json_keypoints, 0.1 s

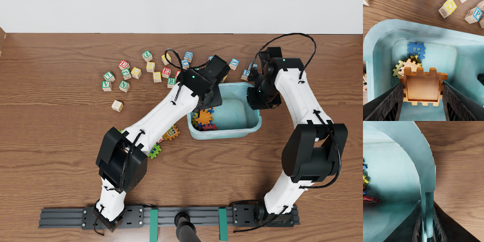R 364 -244 103, -2 1 -100, 6 -100 -1, 13. L 364 -65 149, 27 -24 -93, 15 -95 29, 50. Camera 20 37 893, 35 -2 -94, -1 -100 2
{"right": {"points": [365.3, -245.7, 223.1, 362.5, -228.0, 103.4, 364.5, -260.8, 103.0]}, "left": {"points": [331.9, -36.1, 260.7, 369.2, -98.1, 158.8, 358.7, -32.2, 138.7]}}

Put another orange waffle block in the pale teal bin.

{"right": {"points": [365.2, -245.6, 223.2, 362.5, -231.5, 103.4, 364.0, -257.2, 103.1]}, "left": {"points": [330.5, -35.7, 263.2, 367.4, -92.8, 160.2, 358.8, -38.2, 143.1]}}
